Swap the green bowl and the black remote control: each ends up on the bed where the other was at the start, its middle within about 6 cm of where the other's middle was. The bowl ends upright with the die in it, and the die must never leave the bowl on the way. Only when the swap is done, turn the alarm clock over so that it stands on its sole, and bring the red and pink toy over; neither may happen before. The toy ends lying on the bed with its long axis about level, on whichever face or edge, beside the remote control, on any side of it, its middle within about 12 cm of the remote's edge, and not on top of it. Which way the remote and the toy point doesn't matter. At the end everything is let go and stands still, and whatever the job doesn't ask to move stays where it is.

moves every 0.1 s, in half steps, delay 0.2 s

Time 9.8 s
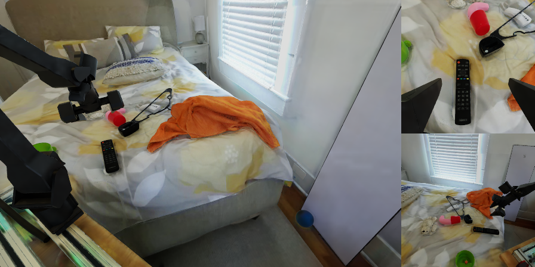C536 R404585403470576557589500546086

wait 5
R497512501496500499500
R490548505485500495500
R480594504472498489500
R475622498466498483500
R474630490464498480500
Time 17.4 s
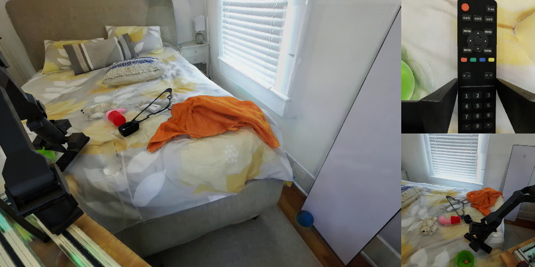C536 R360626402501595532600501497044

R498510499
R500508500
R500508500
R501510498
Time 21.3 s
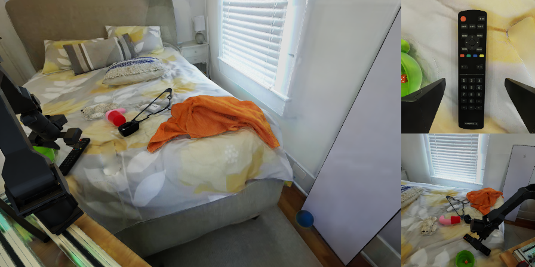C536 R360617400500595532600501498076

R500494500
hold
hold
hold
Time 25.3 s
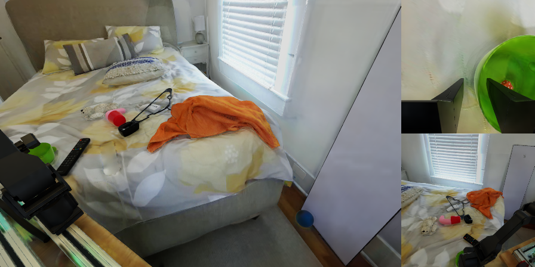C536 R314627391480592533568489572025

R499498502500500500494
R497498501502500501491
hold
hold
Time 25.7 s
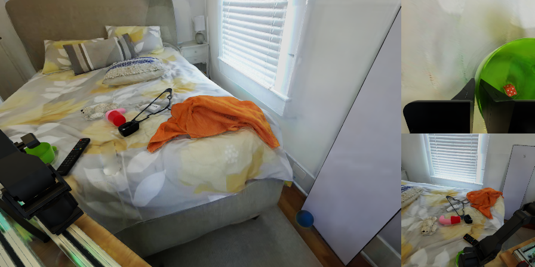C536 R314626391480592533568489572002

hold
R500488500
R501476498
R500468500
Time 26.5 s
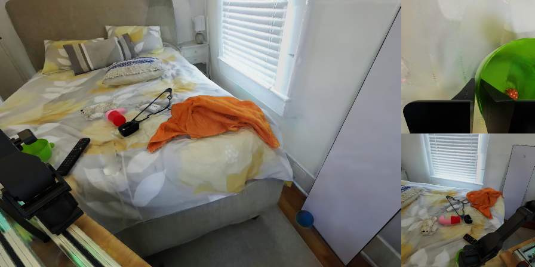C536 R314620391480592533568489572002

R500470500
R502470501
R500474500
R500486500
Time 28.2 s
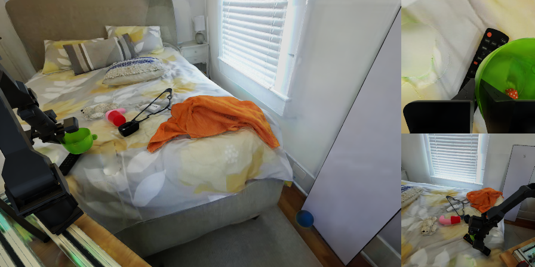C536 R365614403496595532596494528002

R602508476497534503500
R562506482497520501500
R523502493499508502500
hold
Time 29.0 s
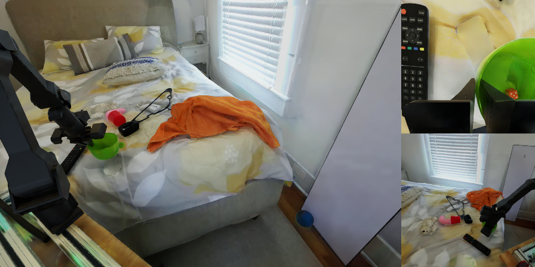C536 R387616399502595530600497504002

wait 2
R500508500
R500514500
R500516500
R500514500
R500512500
R500512500
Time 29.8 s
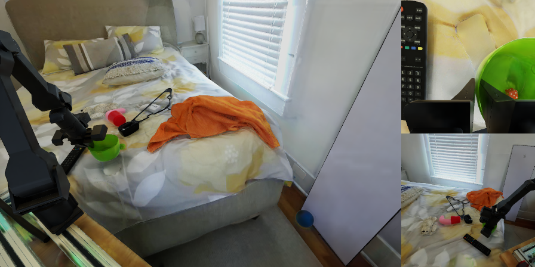C536 R387618399502595530600497504002

R500510500
R501510498
R501510498
R500510500
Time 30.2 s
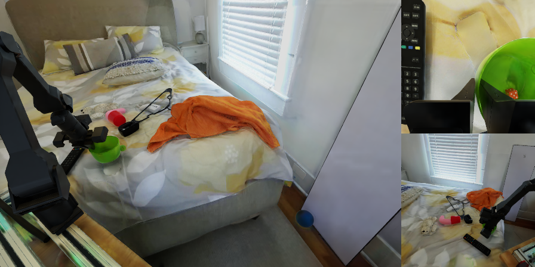C536 R387620399502595530600497504002

R500508500
R500510500
R500510500
R500510500
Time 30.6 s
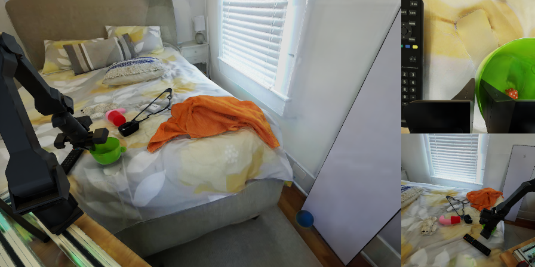C536 R387622399502595530600497504002

R501510498
R500510500
R500508500
R500504500
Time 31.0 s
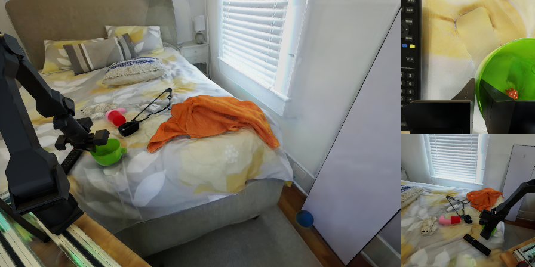C536 R387623399502595530600497504002

hold
hold
hold
R500500500498500499539
R500498500498500499539
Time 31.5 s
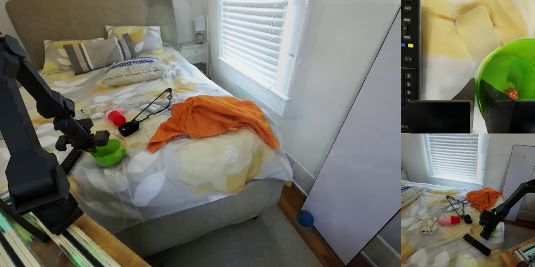C536 R387624399502595530600497504002

R500496500500500500527
R500496500500500500506
R501486496500500500534
R499474496500500500536
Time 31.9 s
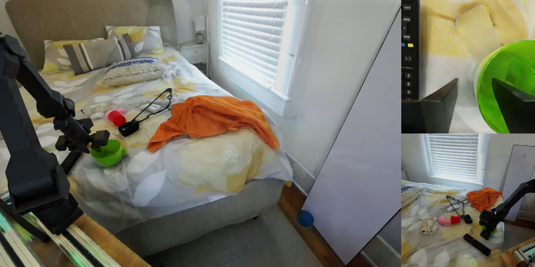C536 R387624398502596530600497504041

R499470496500500500523
R499470496
R499470496
R500470494
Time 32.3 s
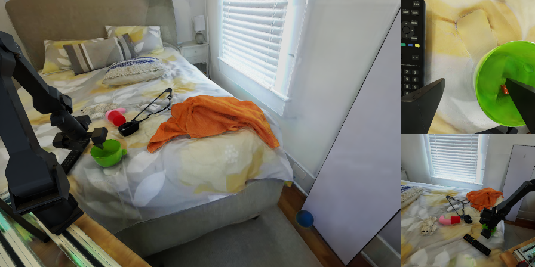C536 R387618398502595530600497504076

R499470496
R499472496
R499482497
R500492500
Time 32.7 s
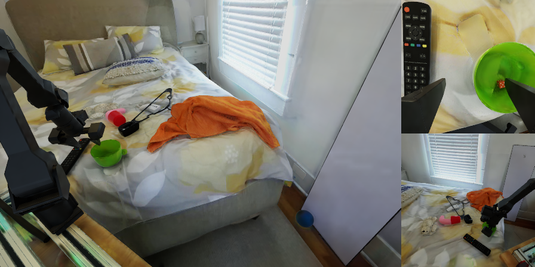C536 R386612397502595530600497504076

hold
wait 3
R486500504
R448506513504504501500
R404510520507508504500
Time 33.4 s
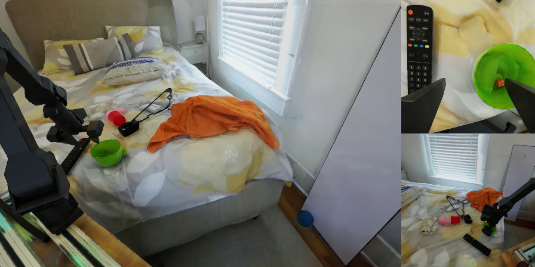C536 R384612398502595530600497504076

R378516516506510506500
R380516508506510506500
R415512502505506506500
R463506499
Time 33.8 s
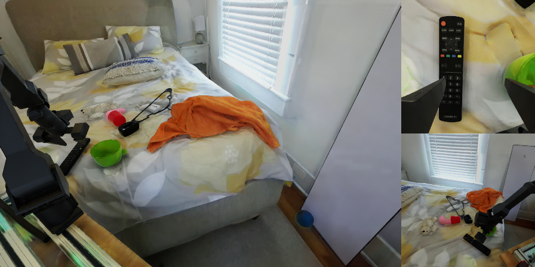C536 R364615400501594534600500498076

R496502501
hold
hold
hold
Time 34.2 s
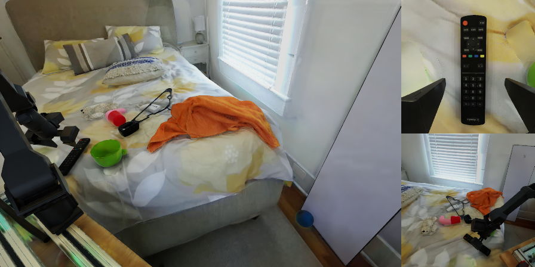C536 R360616400500594535600501497076

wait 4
R499512502
R499524504
R501530504
R501530504
R499522504
R499524502
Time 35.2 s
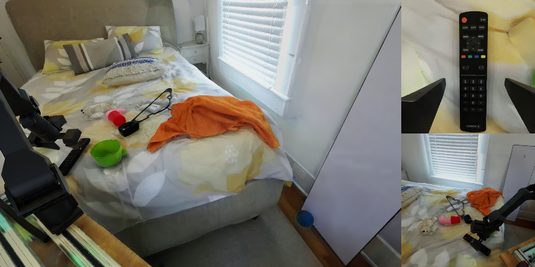C536 R360621401500594535600501497076

R498524506
R500528506
R498526506
R499522504
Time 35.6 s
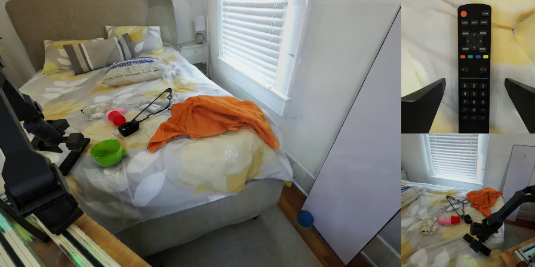C536 R360625402501594535600501497076

R497516503
R499512504
R499510504
R499508502
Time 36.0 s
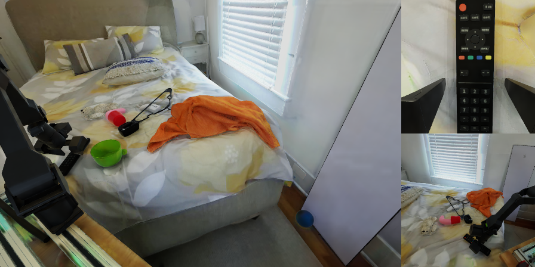C536 R360629402501594535600501497076

R500504500500500500492
R500502500500500500492
R500500500500500500485
R500500500500500500485
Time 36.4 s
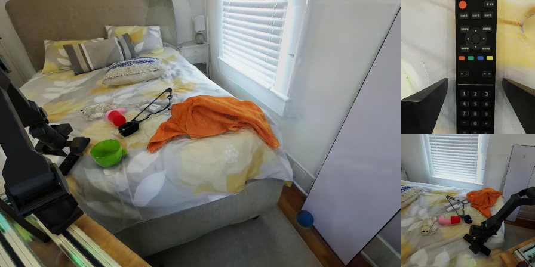C536 R360630403500594535600501497063

R498502499500500500485
R500500500500500500485
R500500500500500500492
R500502500500500500485
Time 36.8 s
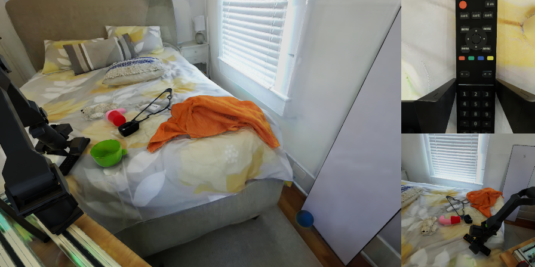C536 R360630403500594535600501497046

R499500502500500500485
R500500500500500500492
R502500501500500500492
R501490498500500500492
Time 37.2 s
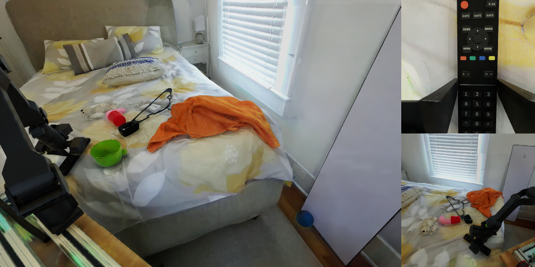C536 R360630403500594535600501497044

R501476498
R500468500
R497466501
R497466501
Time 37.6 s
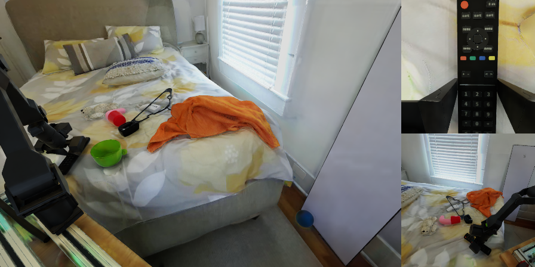C536 R360626402501594535600501497044

R497468501
R499482502
R499492502
hold
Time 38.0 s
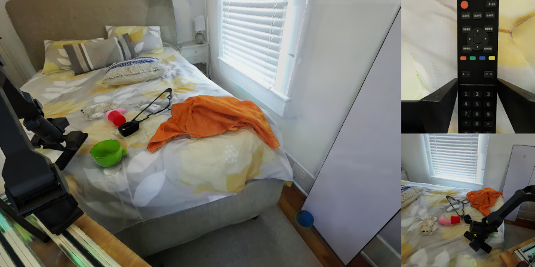C536 R360622402501594535600501497044

hold
R497496503
hold
hold
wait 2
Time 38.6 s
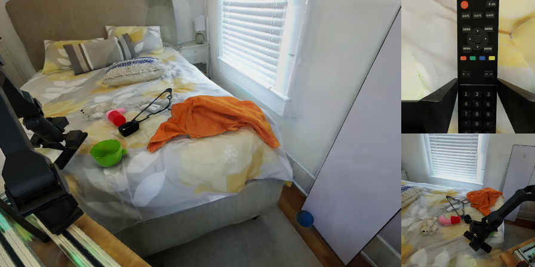C536 R360622403500594535600501497044

hold
R489500501500496500490
R462500507498484499490
R426500510494470498490
R395500507494458498490
R380502500494454498490
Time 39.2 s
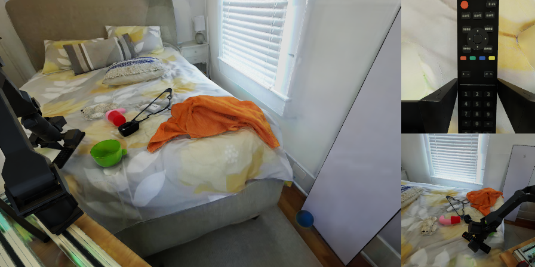C536 R353622404498594534600500507044

R378502493494452498490
R389504486494454498490
R413504483494462498490
R446502485496476499490
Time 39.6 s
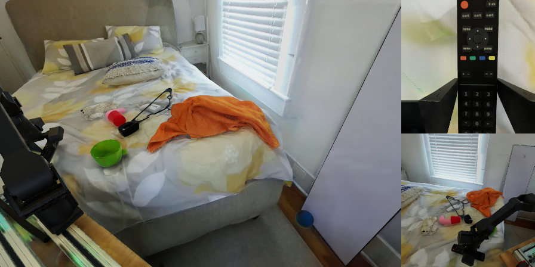C536 R327623402488596526591500541044

R479502493498490499490
hold
hold
hold
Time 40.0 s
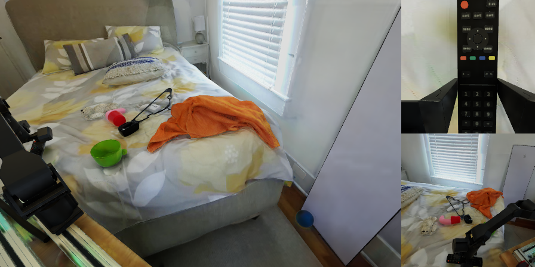C536 R323623401486596524588501548044

hold
R500508500
R500514500502500501490
R500514500
R500512500
R500510500502500501490
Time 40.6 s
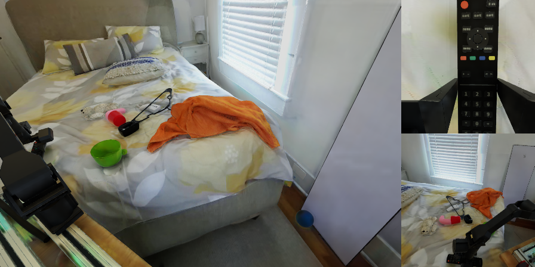C536 R323625401486596525588501548044

R498508499
R500510500
R501510498502500501490
R502510501
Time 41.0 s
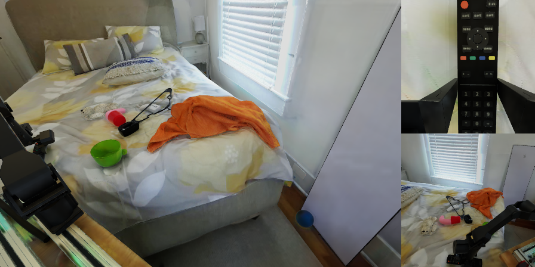C536 R323627401485596525588501548044

R501510498
R498508499
R500510500502500501490
R500510500
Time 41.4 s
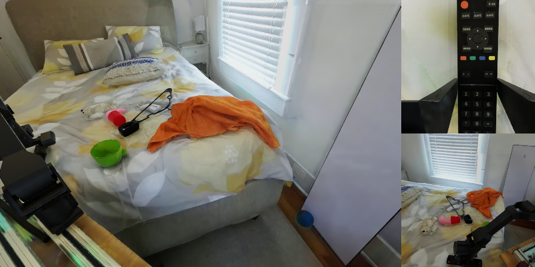C536 R323629401485595526588501548044

R500510500
R501508498
R501508498
R501506498
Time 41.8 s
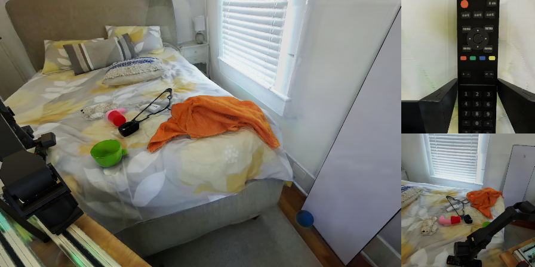C536 R323630401485595527588501548044

hold
hold
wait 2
R503500499500500500533
R501498498502500501533
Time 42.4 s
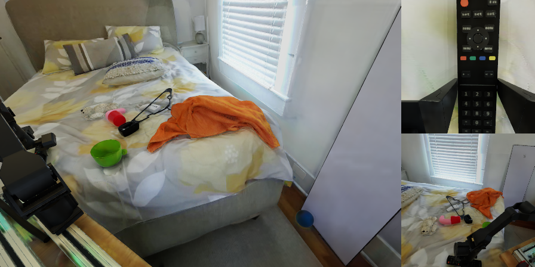C536 R323630401485595527588501548044

R498496499502500501525
R499494502
R502482501
R501472496
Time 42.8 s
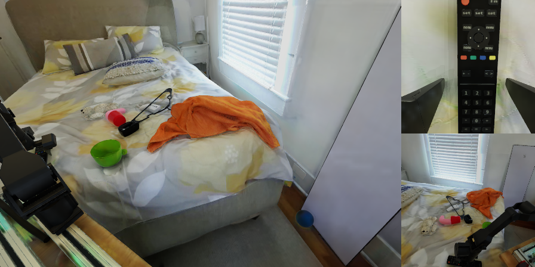C536 R323630401485595528588500548077

R501468496
R501478498
R501478496500500500510
R502474494500500500510
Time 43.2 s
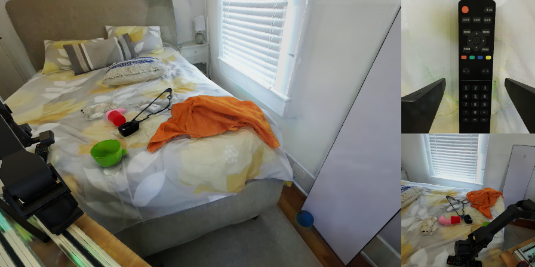C536 R323625401485595528588500548076

R503468497500500500506
R503478499
R500490500508456488500
R500498500517412474500
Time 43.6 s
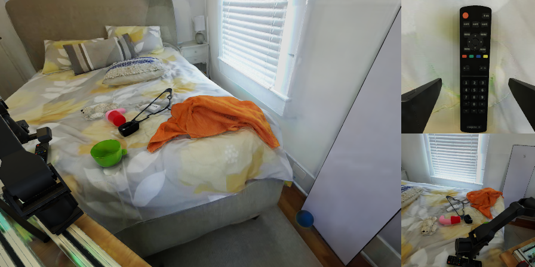C536 R324621400485595528588500548086

R500498500520388464500
R500498500520388464500
R497498501521388467500
R499498502521390467500
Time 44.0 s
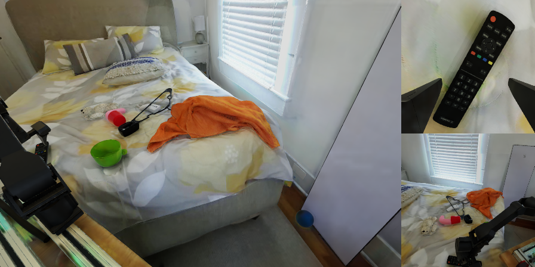C536 R324621399485595526528478594086

R500498500522390465500
R500496500519390466500
R499496502519390466500
R497496501521388467500
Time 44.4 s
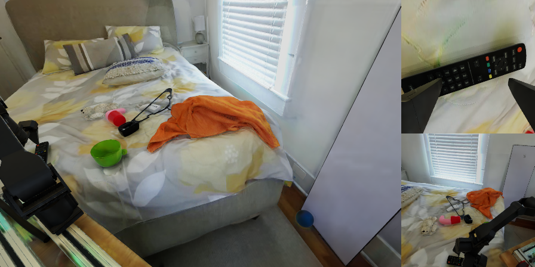C536 R325621399486596526449471581086

R497496503514432481500
R500500500504476493500
hold
hold
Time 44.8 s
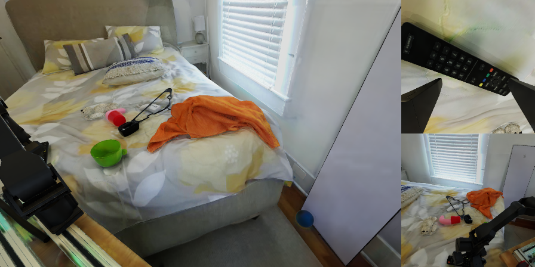C536 R325621399487596526419474553086

hold
hold
hold
hold
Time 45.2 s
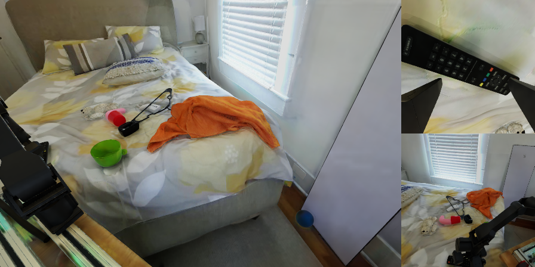C536 R325621399487596526419474553086

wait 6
R509498511503500499500
R533498540506500494500
R571496579512500489500
R611492613518500483500
R644492628520500477500
R668488631520502471500
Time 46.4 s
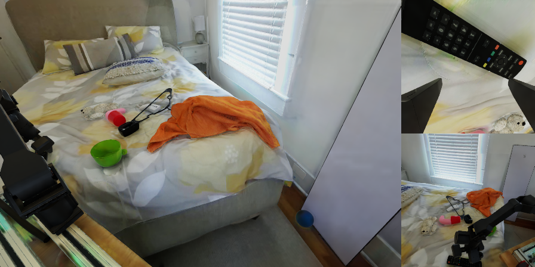C536 R337620413492594532417476551086

R686488620517502468500
R698486605513502464500
R693488585511504466500
R670488560506504468500
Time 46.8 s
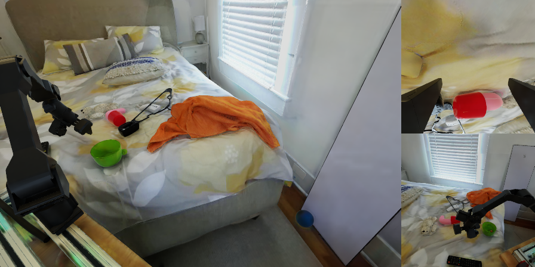C536 R378617439514589543413490549086

R631490537502502475500
R580494519500502485500
R531498508500502494500
R504500501
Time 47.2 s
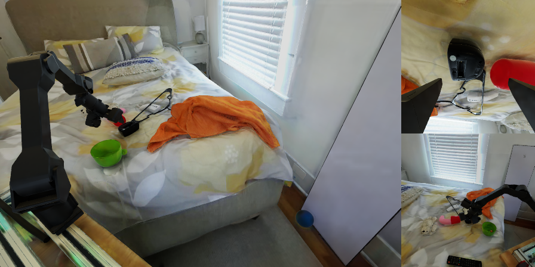C536 R401616446527586544413501550086

hold
hold
hold
hold
